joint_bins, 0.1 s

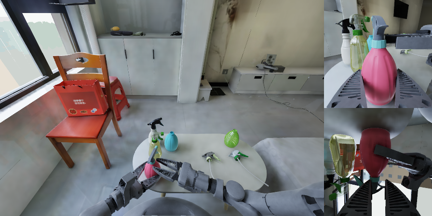R joints -15 -43 -108 -67 -128 -64 -13, 396 51 139, 37 93 1, -93 37 -2, 36. L joints 80 15 3 -89 -3 -19 -32, 421 77 53, 74 -62 -26, -64 -77 0, 93. Base. Camera 40 23 735, 81 1 -58, 0 -100 -1

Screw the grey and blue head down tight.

151 107 121 98 111 154 128 80 128 128 128 128 128 128 128 113 128 128 128
